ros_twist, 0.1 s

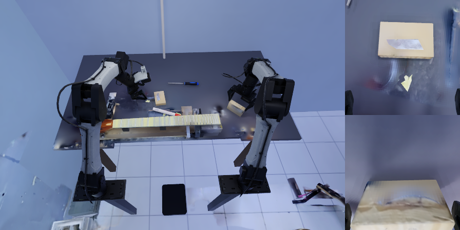R 396 -365 53, -12 12 -99, -70 -72 0, 97. L 476 136 90, 10 -56 -82, -98 -18 1, 98. Camera -173 10 838, 55 -2 -84, -4 -100 0

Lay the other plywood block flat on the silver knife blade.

right_twist: {linear: {x: -0.002, y: 0.000, z: -0.004}, angular: {x: 0.00, y: 0.00, z: 0.00}}
right_gripper: {position: 0.098}
left_twist: {linear: {x: 0.000, y: 0.000, z: 0.000}, angular: {x: 0.00, y: 0.00, z: 0.00}}
left_gripper: {position: 0.098}
